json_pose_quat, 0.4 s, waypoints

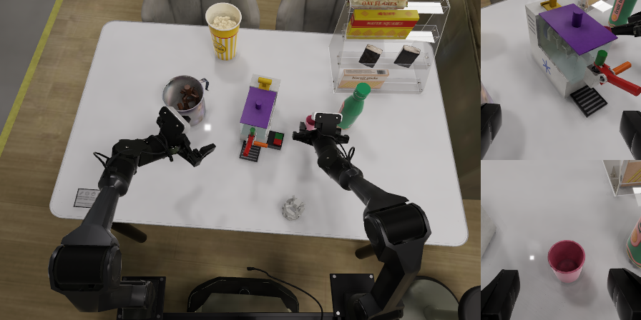R 502 -173 86, 81 5 -59, 2 -100 -7, 65. L 399 167 201, 58 -62 -53, -73 -69 0, 89. Camera 13 40 978, 38 1 -92, 6 -100 1
{"right": {"position": [0.502, -0.173, 0.086], "rotation": [0.034, -0.890, 0.008, -0.454], "gripper": 0.065}, "left": {"position": [0.399, 0.167, 0.201], "rotation": [0.192, 0.803, -0.346, 0.445], "gripper": 0.089}}

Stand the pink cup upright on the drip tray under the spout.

{"right": {"position": [0.506, -0.177, 0.087], "rotation": [0.009, -0.884, -0.013, -0.468], "gripper": 0.066}, "left": {"rotation": [0.192, 0.804, -0.345, 0.444], "gripper": 0.090}}
